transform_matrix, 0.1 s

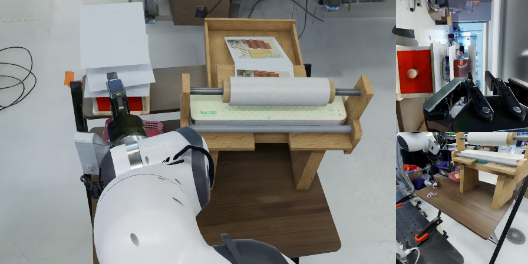R 749 307 336, 97 26 -1, 2 -1 100, 31. Camera 136 190 1093, 54 -7 -84, -4 -100 6
matrix: -0.261 0.017 0.965 0.749 0.965 -0.005 0.261 0.307 0.009 1.000 -0.015 0.336; gripper: 0.031

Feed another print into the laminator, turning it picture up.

matrix: -0.260 0.018 0.966 0.747 0.966 0.006 0.260 0.306 -0.002 1.000 -0.019 0.335; gripper: 0.030
